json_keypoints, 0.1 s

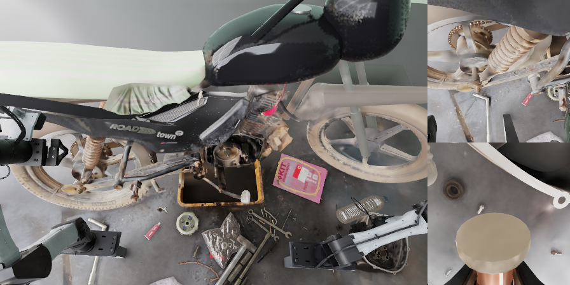R 111 -671 128, 1 1 -100, -96 -29 -1, 25. L 195 444 706, 48 -1 -88, -1 -100 1, 98. Camera -93 -13 1325, 48 0 -88, 5 -100 2
{"right": {"points": [109.7, -672.1, 247.8, 132.5, -664.5, 128.1, 89.3, -677.8, 127.5]}, "left": {"points": [137.7, 444.8, 810.7, 195.0, 384.7, 705.9, 195.9, 502.9, 705.2]}}

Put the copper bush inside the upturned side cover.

{"right": {"points": [103.9, -753.0, 265.5, 125.6, -756.7, 147.1, 106.8, -763.3, 145.6]}, "left": {"points": [137.8, 444.8, 810.8, 195.1, 384.7, 706.0, 196.1, 502.9, 705.4]}}
